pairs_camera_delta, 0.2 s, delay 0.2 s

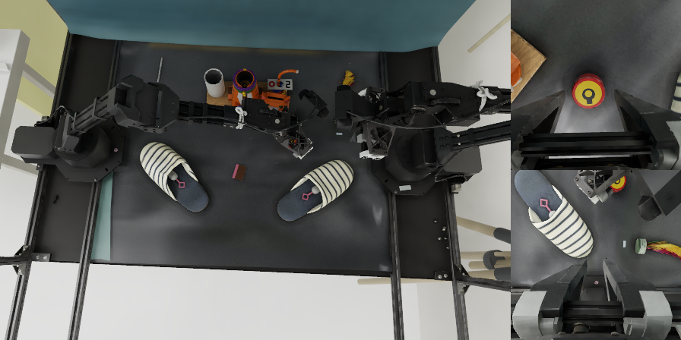R 232 -85 768, -26 21 94, 4 -97 23, 19. L 103 -93 957, 20 7 98, 67 72 -18, 59. Camera 943, 1 -23 -97

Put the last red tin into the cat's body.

R: position x=+0 y=+0 z=+0 rotation rx=+0.0 ry=+0.1 rz=-0.1 grip=+1 | L: position x=-2 y=+0 z=+9 rotation rx=+0.1 ry=-0.9 rz=+0.0 grip=+1
